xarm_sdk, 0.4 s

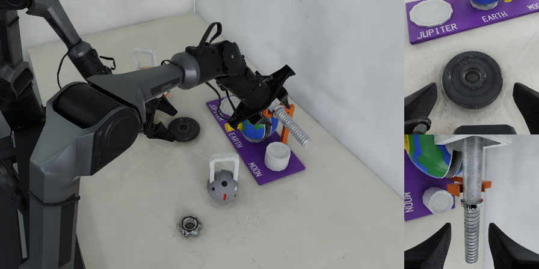R 511 -134 185, 64 -5 -76, 76 -5 65, 47. L 347 91 33, 67 -31 -68, -42 -91 0, 98. Camera 126 -558 669, 31 64 -71, 89 -45 -1
right.set_servo_cartesian([511.1, -133.9, 185.0, 139.7, 0.5, 86.1])
right.set_gripper_position(402)
left.set_servo_cartesian([346.7, 91.1, 33.4, 179.9, -47.4, -24.8])
left.set_gripper_position(840)

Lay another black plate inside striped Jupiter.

right.set_servo_cartesian([511.1, -133.9, 184.7, 139.7, 0.5, 86.1])
right.set_gripper_position(407)
left.set_servo_cartesian([366.2, 83.6, 24.6, 179.8, -48.8, -24.3])
left.set_gripper_position(850)
